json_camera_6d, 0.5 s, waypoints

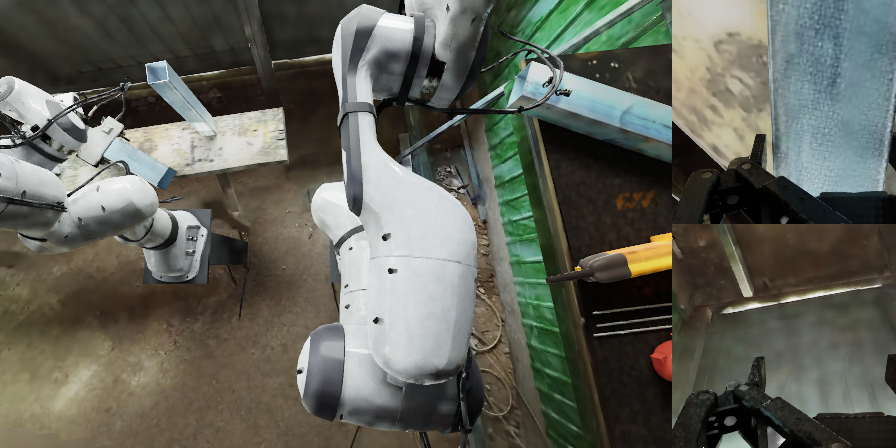R 136 -379 601, -1 -36 93, -100 -2 -2, 88. L -702 -234 960, 1 15 99, -49 86 -12, 87. Camera 948, 0 -14 -99
{"right": {"position": [0.136, -0.379, 0.601], "rotation": [-0.024, 0.934, 0.357, -1.000, -0.020, -0.016], "gripper": 0.088}, "left": {"position": [-0.702, -0.234, 0.960], "rotation": [0.869, 0.488, -0.079, -0.494, 0.860, -0.124], "gripper": 0.087}}

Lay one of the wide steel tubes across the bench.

{"right": {"position": [0.136, -0.379, 0.601], "rotation": [-0.024, 0.934, 0.357, -1.000, -0.020, -0.016], "gripper": 0.088}, "left": {"position": [-0.703, -0.234, 0.971], "rotation": [0.869, 0.488, -0.078, -0.494, 0.861, -0.122], "gripper": 0.087}}
